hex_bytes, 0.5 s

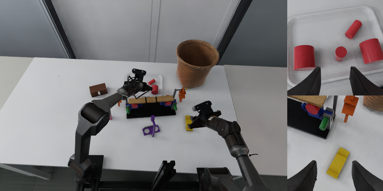R 275 748 383, -20 77 61, 91 -8 41, 48. L -7 817 625, 14 76 63, 97 3 -25, 40. Camera 937, 1 83 56, 100 -2 0

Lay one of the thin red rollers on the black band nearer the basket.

7208DB72272C8229BA8297578249918147AE7A29A7
